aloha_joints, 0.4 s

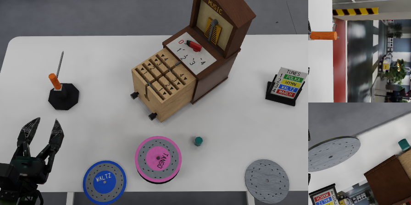R joints 61 -53 5 -98 31 -16 -51, 205 -362 24, 95 20 -22, 29 -40 87, 44. L joints 39 41 0 -125 31 -7 17, 424 290 158, 98 -10 -15, -10 -100 -1, 45. Camera 139 -4 858, 44 1 -90, 0 -100 -1
[0.673, 0.708, 0.007, -2.174, 0.536, -0.116, 0.288, 0.47, 1.073, -0.932, 0.093, -1.712, 0.536, -0.276, -0.881, 0.47]

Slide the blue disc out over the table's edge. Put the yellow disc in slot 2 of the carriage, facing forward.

[0.677, 0.731, 0.045, -2.191, 0.573, -0.095, 0.282, 0.47, 0.879, -0.916, 0.201, -1.467, 0.826, -0.305, -1.074, 0.47]
